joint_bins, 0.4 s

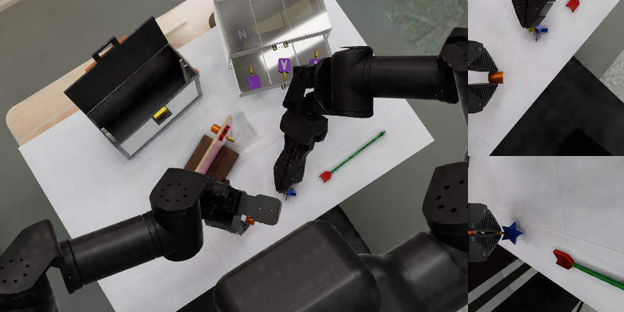R joints -40 -52 84 -83 150 -5 -65, 211 -146 43, -52 63 -57, -84 -26 48, 3. L joints -66 24 -110 -115 1 42 -53, 198 -37 57, -19 -17 -97, -66 75 0, 16. Camera 145 22 1338, 14 -9 -99, -54 -84 0

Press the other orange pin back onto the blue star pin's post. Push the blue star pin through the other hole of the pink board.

124 117 127 108 125 116 129 0 129 128 127 129 128 127 128 0
